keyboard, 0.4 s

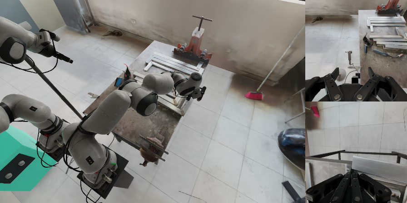R 321 947 694, 13 96 23, -47 27 -84, 0. L -550 559 708, 25 86 44, 87 0 -49, 89. Camera 971, 0 83 56, 100 0 0

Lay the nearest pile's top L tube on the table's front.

R> a4 r3 s9
